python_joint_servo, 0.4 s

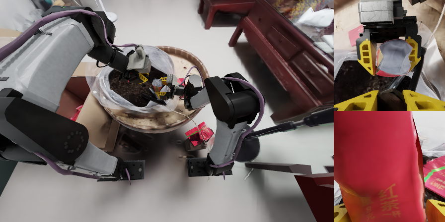R joints 12 123 49 78 -68 -9, 384 30 555, 17 98 2, 96 -17 22, 56. L joints -4 104 102 -78 41 98, 359 79 660, 10 -67 -74, -95 16 -28, 20. Camera 49 8 981, 42 -4 -91, -4 -100 2
right.servo_j([0.214, 2.142, 0.859, 1.357, -1.185, -0.152])
right.gripper.move(0.056)
left.servo_j([-0.062, 1.807, 1.788, -1.357, 0.718, 1.709])
left.gripper.move(0.020)

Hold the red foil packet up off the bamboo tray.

right.gripper.move(0.052)
left.servo_j([-0.206, 1.706, 1.660, -1.184, 0.580, 1.549])
left.gripper.move(0.014)
